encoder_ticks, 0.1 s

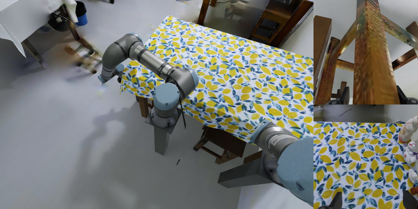R joints 77 -126 111 -103 -84 -14, 370 -226 1163, 50 -1 -87, 2 -100 3, 87. L joints -17 -181 -58 -70 67 -25, 385 756 299, 21 -68 -71, 96 29 0, 67. Camera -374 164 1557, 44 22 -87, 45 -89 0
2921,610,3310,871,1093,1890,87,1860,-13,1385,1247,2810,1762,67

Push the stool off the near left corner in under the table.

2921,610,3310,871,1093,1890,88,1858,-12,1379,1253,2812,1763,66
